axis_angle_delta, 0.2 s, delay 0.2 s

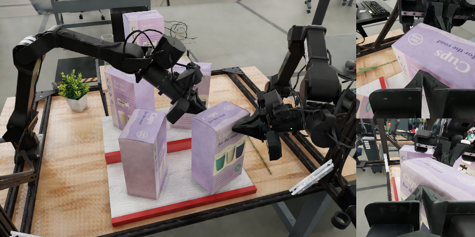R -301 -129 237, 35 89 -29, 94 -33 9, 0. L -210 -78 230, -43 -70 -57, -87 49 5, 0. Camera -753 153 671, 76 -22 -62, -27 -96 1

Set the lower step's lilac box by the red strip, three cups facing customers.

right position: -0.4 0.9 0.1; rotation: 0.48 -0.49 -0.73 2.7
left position: -1.2 -0.3 0.4; rotation: -0.13 0.45 -0.88 3.7
